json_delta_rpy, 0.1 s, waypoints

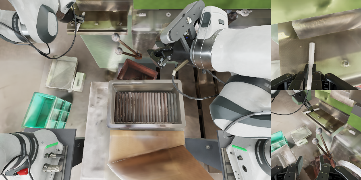R 336 -30 299, 47 56 -68, 76 -65 0, 40. L 595 323 138, 48 -10 -87, -21 -98 0, 12. Camera 62 23 723, 29 2 -96, 1 -100 -2

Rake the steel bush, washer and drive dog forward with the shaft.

{"right": {"position": {"x": -0.3, "y": 0.1, "z": -0.5}, "rotation": {"roll": 0.0, "pitch": 0.1, "yaw": -0.1}, "grip": 0.44}, "left": {"position": {"x": -44.1, "y": -42.5, "z": 51.1}, "rotation": {"roll": 0.8, "pitch": 9.2, "yaw": 5.3}, "grip": 0.00}}
